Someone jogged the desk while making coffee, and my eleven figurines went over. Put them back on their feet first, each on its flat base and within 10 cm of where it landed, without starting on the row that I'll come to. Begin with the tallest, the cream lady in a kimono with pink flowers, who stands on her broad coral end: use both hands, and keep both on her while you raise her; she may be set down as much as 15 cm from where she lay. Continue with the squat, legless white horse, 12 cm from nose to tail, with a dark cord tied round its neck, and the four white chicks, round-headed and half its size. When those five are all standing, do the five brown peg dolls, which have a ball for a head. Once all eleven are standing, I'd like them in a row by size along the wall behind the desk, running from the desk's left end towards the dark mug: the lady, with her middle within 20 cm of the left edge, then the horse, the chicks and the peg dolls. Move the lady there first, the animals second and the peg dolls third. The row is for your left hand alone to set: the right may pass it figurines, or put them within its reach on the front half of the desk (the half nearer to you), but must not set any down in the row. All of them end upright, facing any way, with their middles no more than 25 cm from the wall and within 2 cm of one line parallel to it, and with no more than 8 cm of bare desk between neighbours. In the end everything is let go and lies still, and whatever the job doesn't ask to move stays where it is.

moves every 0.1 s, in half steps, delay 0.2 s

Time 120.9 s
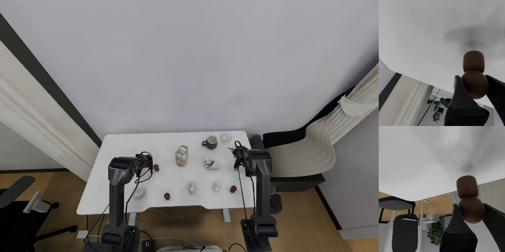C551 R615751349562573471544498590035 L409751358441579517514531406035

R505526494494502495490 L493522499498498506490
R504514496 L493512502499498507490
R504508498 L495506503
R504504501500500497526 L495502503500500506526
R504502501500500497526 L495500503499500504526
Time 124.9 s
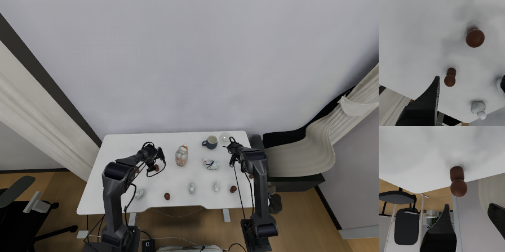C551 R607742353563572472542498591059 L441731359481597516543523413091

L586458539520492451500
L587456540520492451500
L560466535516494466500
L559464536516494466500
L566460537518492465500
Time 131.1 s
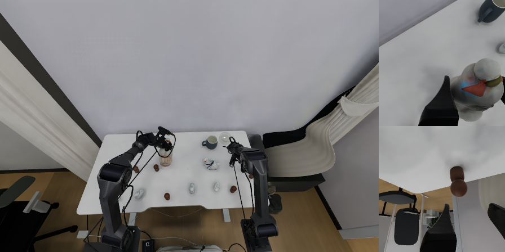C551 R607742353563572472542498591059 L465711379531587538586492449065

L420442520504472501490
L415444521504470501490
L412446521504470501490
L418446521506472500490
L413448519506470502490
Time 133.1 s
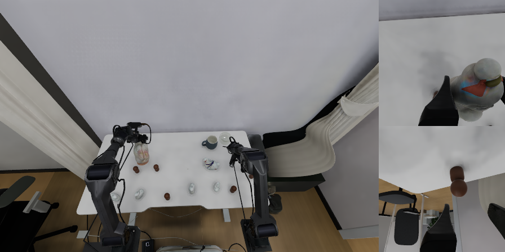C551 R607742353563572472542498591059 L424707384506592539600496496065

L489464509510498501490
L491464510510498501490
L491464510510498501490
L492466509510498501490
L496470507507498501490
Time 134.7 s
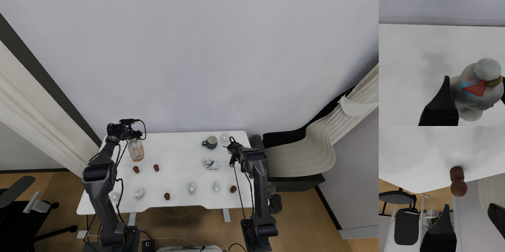C551 R607742353563572472542498591059 L413701387497590543600499509065

L428514503496474502490
L422512503496472504490
L435512504497478503490
L429512504497476503490
L422512503497474503490
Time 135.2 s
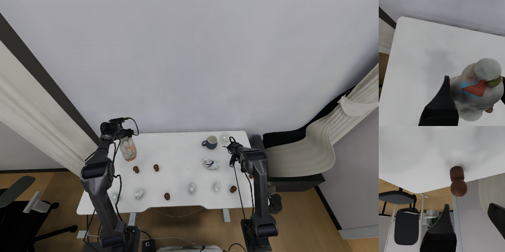C551 R607742353563572472542498591059 L398701388488590541596501528065

L439512502497478503490
L432512501498478506490
L425512503498474506490
L445510502499480504490
L438510501499478504490
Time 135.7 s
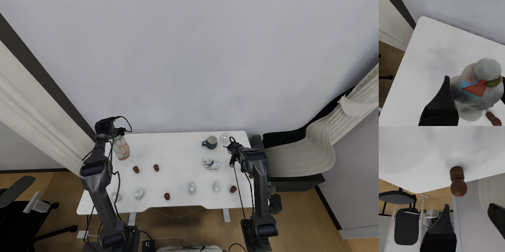C551 R607742353563572472542498591059 L383702390478590538589503545065

L431512500500476506490
L421512505502474507490
L415514502503472508490
L415514502503472508490
L418514502505472507490
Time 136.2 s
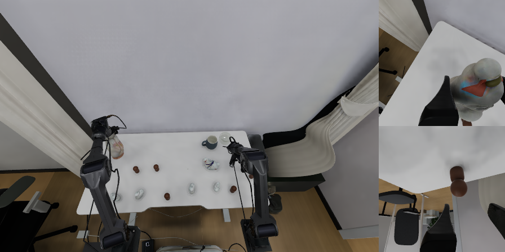C551 R607742353563572472542498591059 L371703391469588536581504559065

L424512502505474507490
L426512502506474508490
L429514502506476508490
L432514501508476509490
L435516501508478509490
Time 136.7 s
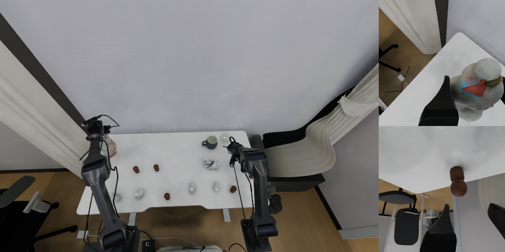C551 R607742353563572472542498591059 L355706393458584533567504574065

L438516501508480509490
L442516502508482509490
L445516502508482509490
L449518500508484509490
L453520501508484509490
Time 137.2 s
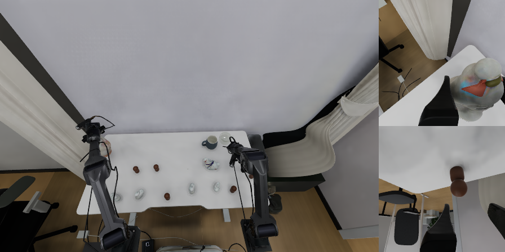C551 R607742353563572472542498591059 L345710393450581532557502582065

L459522501506488508490
L463522502506490508490
L475524502505492507490
L480524501503494505490
L485520505503498505490
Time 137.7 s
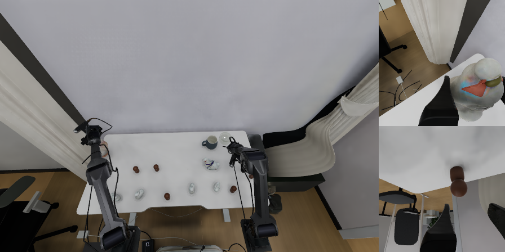C551 R607742353563572472542498591059 L338717393445578529548501588065

L489522506
L490520505
L490518505
L490512505
L489502506500502506490
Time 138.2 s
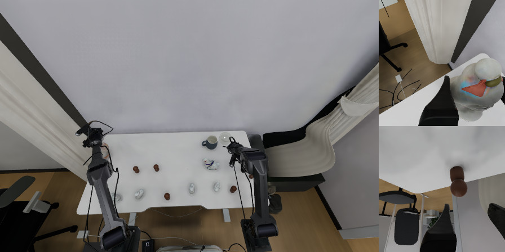C551 R607742353563572472542498591059 L338723393445579529547500588065

L491500508500502506490
L492504503
L496504499
L496502499
L496498499499502504526
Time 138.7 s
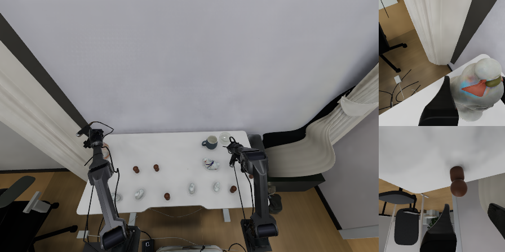C551 R607742353563572472542498591059 L337724394444578529546500589065

L494496500499502504526
L494498500499502504521
L500522494
L504542490491502498500
L504540490493502496500
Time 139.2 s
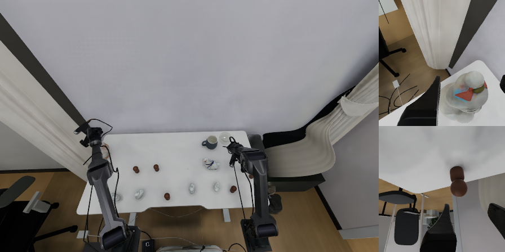C551 R607742353563572472542498591059 L336719395442574532547499588089

L502528494496500496500
L508496494497498497500
L515478489
L530464481496498496500
L538446475
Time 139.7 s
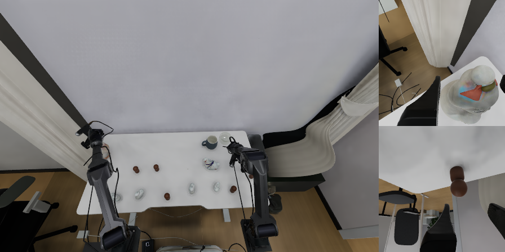C551 R607742353563572472542498591059 L337722394443576530548501588089

L541436483
L542436489
L530458497
L518482500
L511498502
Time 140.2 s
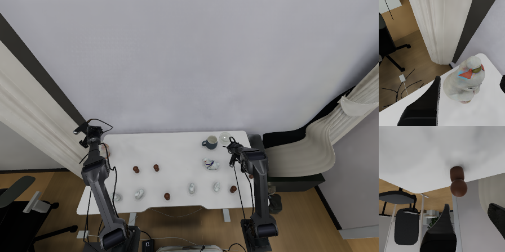C551 R607742353563572472542498591059 L342710389443577529546501589089

L508504499
L510502501
L510502501
L507498504
L504496504
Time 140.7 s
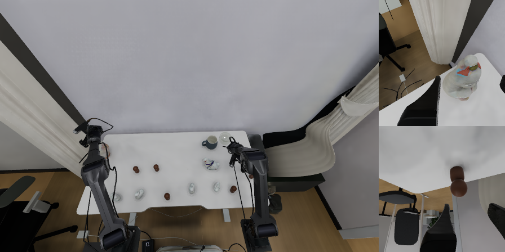C551 R607742353563572472542498591059 L343710389443577528546502589089

L501496501
hold
hold
hold
hold
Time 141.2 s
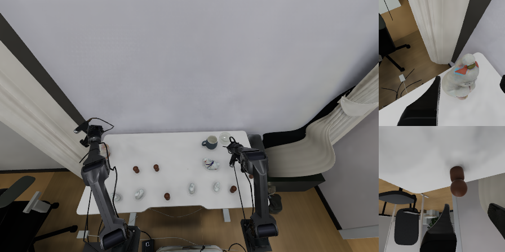C551 R607742353563572472542498591059 L344710389443577529547501588089

hold
R486500504502500507525 L518506495498502496500
R469500508504498514525 L538510491497502495500
R451502513507496522513 L563514483495502490500
R436504518509494529500 L580514482494502489500
R442504518507494528500 L567510485494502489500
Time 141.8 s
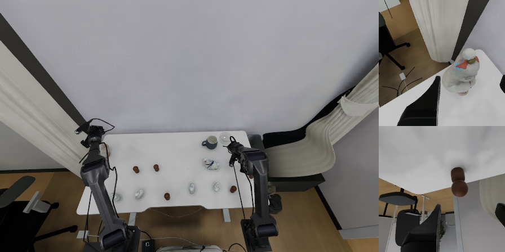C551 R604741353559575472544499590084 L348711387446579528547502588089

R433506518507492528500 L568510483494502492500
R429504520509492529500 L571512477492502491500
R433504521510492528500 L568514477492500491500
R428504521510490531500 L571514480492502491500
R425504522511490533500 L577516477492502491500
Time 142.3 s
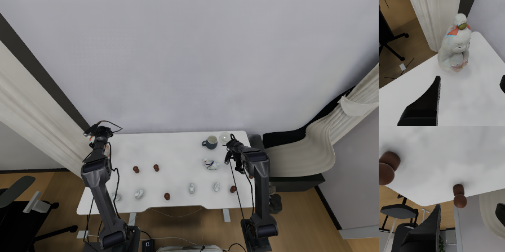C551 R592741356543587478542502591084 L364713383451584524550504587089

R429504520509490529500 L569516476494500492500
R425504522512490529500 L574516477494500492500
R421502523513490530500 L578516475494502492500
R426502523512492529500 L568514477494502492500
R423500523513492530500 L571514477494504492500
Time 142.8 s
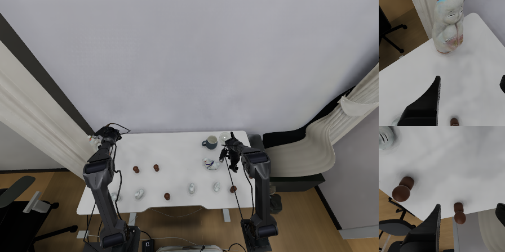C551 R579741359527595485537505593084 L379715378456587521552505586089

R419500525513490530500 L575516476494504492500
R424500526513490528500 L571516477495502493500
R419500525515490529500 L575516478495502493500
R414498528516492530500 L579516477495504493500
R422496527516492527500 L570514479495504493500
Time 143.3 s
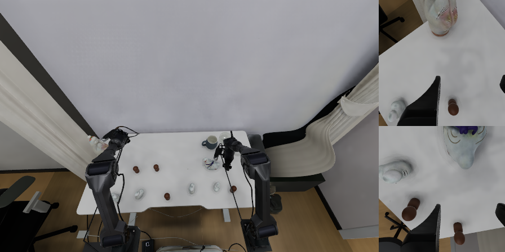C551 R565742362509599491533506594084 L394717374460589520555506583089

R424496526514492526500 L568514477495504493500
R431496524514492523500 L563514481494504495500
R435496522514492520500 L560514481496502496500
R442496523514494518500 L551514484496502496500
R460496518511496512500 L533510487
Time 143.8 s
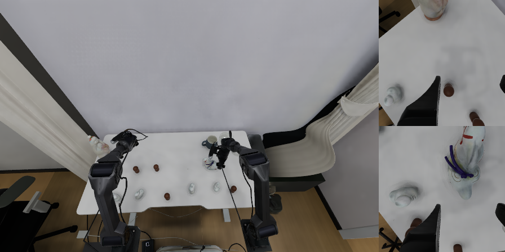C551 R553741365494600497529505596084 L407719371463591519559507581089

R467496516508496509500 L525508487
R468498515509496508500 L522506487497500497500
R467498516509496508500 L523508486
R468498518509496508500 L522508487
R471498517509496508500 L521508489497500497500
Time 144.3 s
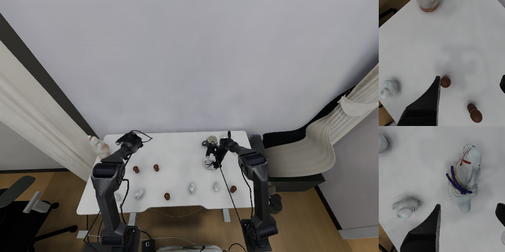C551 R548741366488599500528504596084 L412720369464591519560507580089

R473498516509496508500 L519506490
R471498517509496508500 L519506490
R475498516507498507500 L516506490
R481498513507498504500 L509506492
R487500512506498502500 L504504493
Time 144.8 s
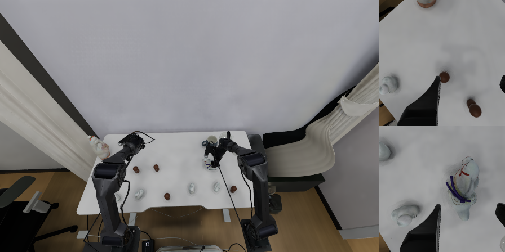C551 R545741366485599501527503596084 L415721368464592519560507580089

R488500513506498502500 L502504494
R489500512 L502504494
R489500512 L501504496
R491500510 L501504496
R493500507 L503502497
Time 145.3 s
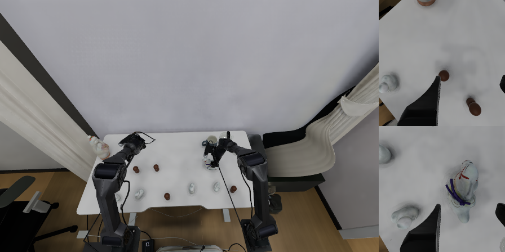C551 R544740367484599503527502596084 L415721367464592519560507580089

R496502504 L500502497
hold
hold
hold
hold
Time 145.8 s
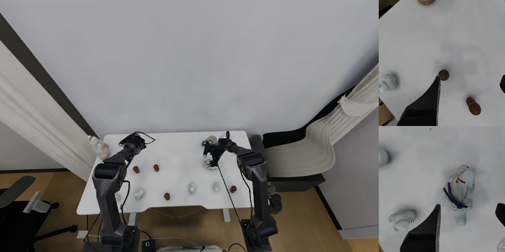C551 R543741368483599504526501596084 L416721367465592518560507580089

hold
R497520500
R493542502
R489560504
R487566502
R489558504
R490550505
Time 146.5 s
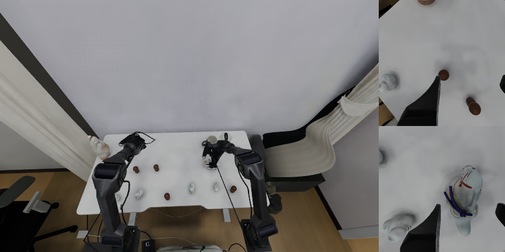C551 R542749368484599503526501596084 L416721367465592518560507580089

R493534505
R495524503
R497512503501500499460
R499506501501500499460
R500502500500500500460
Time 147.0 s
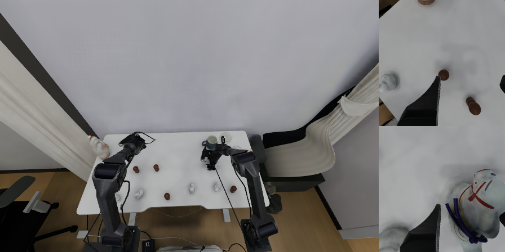C551 R540757369484599504526501597062 L416721367465592518560507580089

R501500501500500500460
R503500500500500500460
R503500500500500500460
R500478500
R497454497499502499490
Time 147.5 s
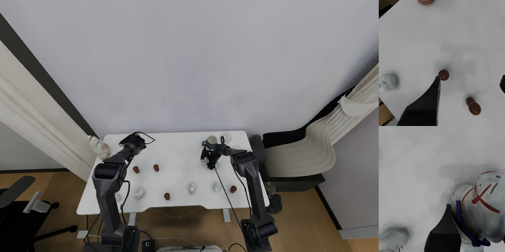C551 R540756369483599504526501597054 L416721367465592518560507580089

R484450494499506499490
R475450492499508499490
R471462490499510499490
R477470490496508499490
R483474493499508499490
R484472497499506499490
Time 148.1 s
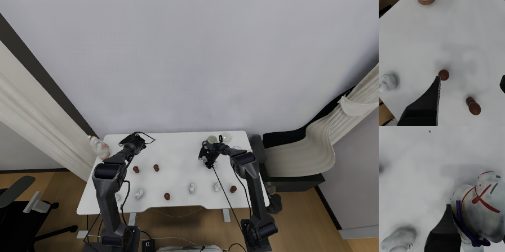C551 R536751367484599504530501595054 L416721367465592518560507580089

R484472500
R484472497499506499490
R484472497500506500490
R490476499
R495478503
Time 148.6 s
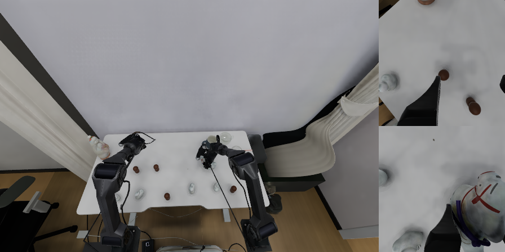C551 R533750366485599503534503594054 L416721367465592518560507580089

R499480504
R500482503
R500482503
R500482503
R500484503
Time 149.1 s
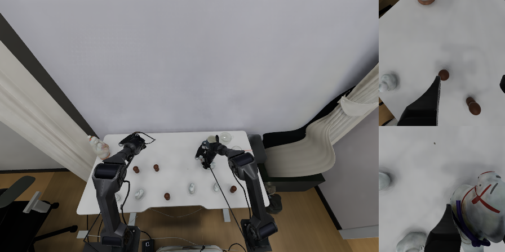C551 R532748366485599503535502594054 L416721367465592518560507580089

R499490501
R500496500
hold
hold
R471498490499510499490
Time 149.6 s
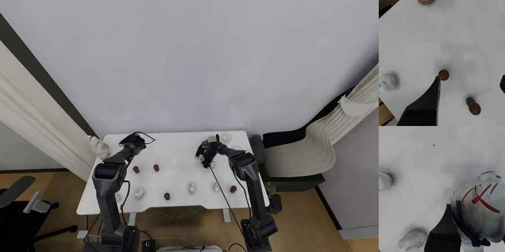C551 R532747367485599503535502594054 L416721367465592518560507580089

R444494482497518497490
R431492479497522497490
R423498475497524497490
R425504473497528497490
R433508476497526497490
R430514473497528497490
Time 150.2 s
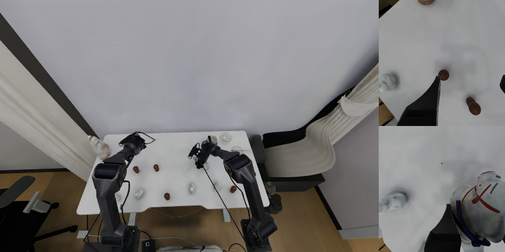C551 R517744363487599505549502587054 L416721367465592518560507580089

R429516472498528496490
R433514476500528497490
R430516473501528499490
R428518473500530500490
R439518478500528500490
